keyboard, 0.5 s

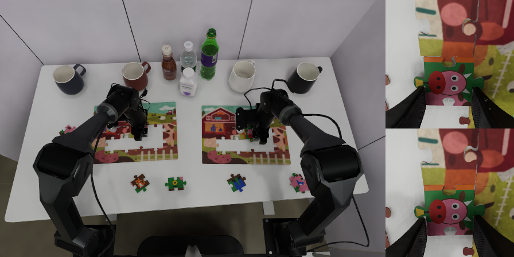R 230 829 335, -1 100 -4, 1 4 100, 43. L -173 830 347, 7 100 -3, -6 3 100, 43. Camera 848, 1 92 39, 100 -1 0

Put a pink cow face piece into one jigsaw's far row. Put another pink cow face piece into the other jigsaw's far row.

R> z12 L> a2 f2 s2 z12
